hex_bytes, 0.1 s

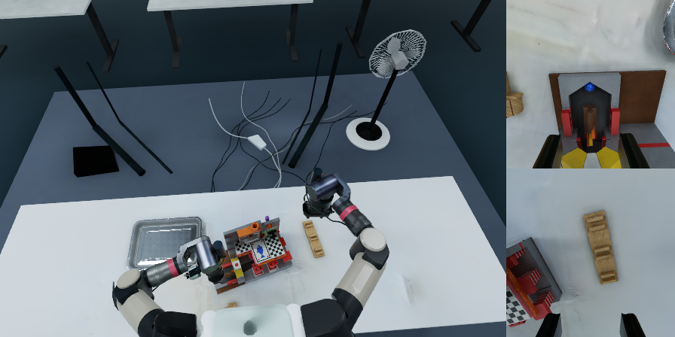R 251 1189 580, 0 100 -1, 100 0 0, 47. L -179 1304 372, 4 100 2, -33 0 94, 47. Camera 1426, -1 82 57, 100 2 0

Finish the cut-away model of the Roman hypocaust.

8008008008008008000018017F97FE80080080000A
